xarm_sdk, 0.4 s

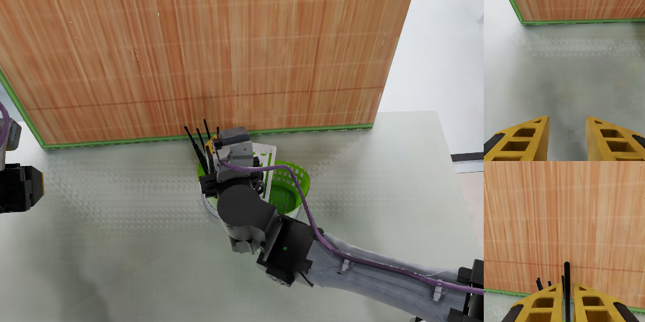R 342 45 299, 97 22 -7, 21 -98 -6, 4. L 276 358 311, 48 1 -88, 0 -100 -1, 25. Camera 32 22 849, 44 -2 -90, -5 -100 -1
right.set_servo_cartesian([341.7, 45.4, 298.8, -140.3, -84.4, -27.3])
right.set_gripper_position(33)
left.set_servo_cartesian([275.6, 358.0, 311.4, -179.5, -28.4, -0.1])
left.set_gripper_position(228)

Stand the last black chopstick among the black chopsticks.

right.set_servo_cartesian([344.1, 51.2, 258.2, -145.5, -84.4, -21.7])
right.set_gripper_position(0)
left.set_servo_cartesian([275.7, 358.2, 311.4, -179.6, -28.3, -0.1])
left.set_gripper_position(236)
